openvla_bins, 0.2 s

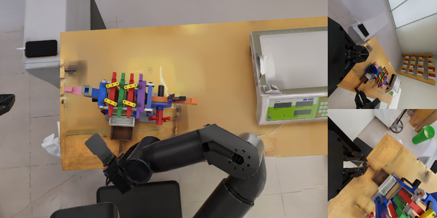R -163 180 1015, -17 1 99, 76 -64 13, 18. L -452 -28 840, 54 -48 69, 75 64 -14, 0. Camera 1113, 0 -21 -98

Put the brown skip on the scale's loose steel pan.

128 141 126 128 128 128 0 128 128 128 128 128 128 0
